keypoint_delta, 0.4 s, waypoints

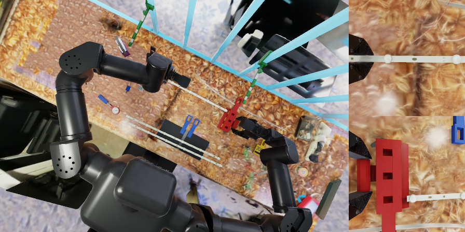R 357 981 -67, -31 94 15, 45 0 89, 56. L -46 966 190, -1 100 1, -46 1 -89, 11. Camera 996, 0 100 -2, 100 0 0

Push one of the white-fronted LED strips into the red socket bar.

R500500500519501537481500462 L504503497505499510495499491
